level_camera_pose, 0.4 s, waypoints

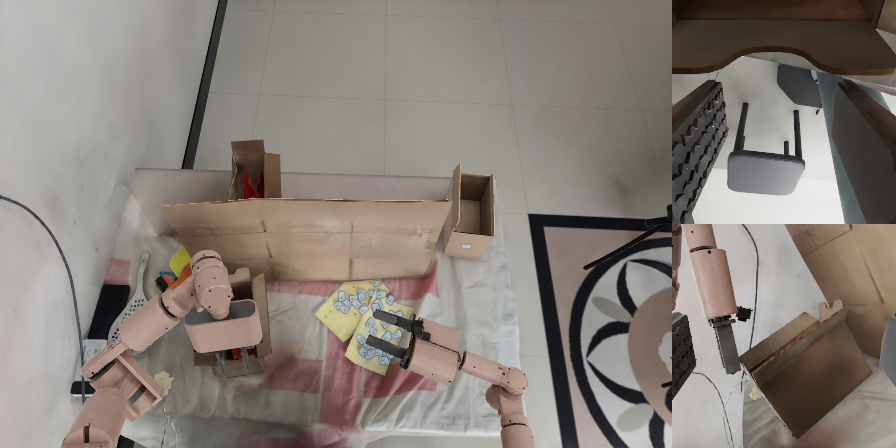R 92 1144 383, -94 -11 34, 25 49 84, 82. L -230 1211 319, 5 94 -34, 99 1 15, 45. Camera 1398, 0 87 49, 100 0 0
R523786346406489534525549584082 L443803330505594466599501515045

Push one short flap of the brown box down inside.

L442805333505594466599500515045
